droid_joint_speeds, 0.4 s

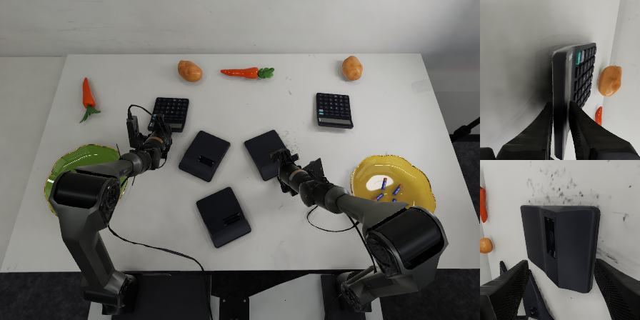R joints 27 98 -36 14 -10 79, 343 -130 46, 61 28 -74, -67 -31 -67, 75. L joints -10 117 -55 -11 -21 -84, 489 231 29, 79 -5 -62, 61 -5 79, 16. Camera 5 -5 857, 41 -1 -91, -1 -100 0

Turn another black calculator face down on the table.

[0.01, -0.01, 0.00, 0.01, 0.00, 0.01, 0.24, -0.01, 0.00, 0.00, -0.02, 0.00, 0.01, 1.00]
